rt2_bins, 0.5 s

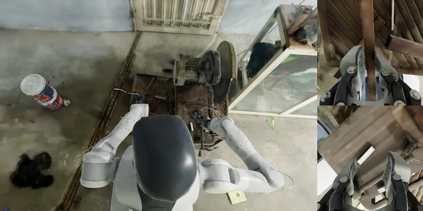R 347 -242 149, 34 48 -81, 82 -57 0, 45. L 420 129 68, 30 3 -95, 10 -100 0, 16. Camera -25 8 1343, 37 0 -93, 6 -100 2

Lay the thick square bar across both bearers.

0 128 128 128 128 128 128 161 180 52 127 129 123 85 255
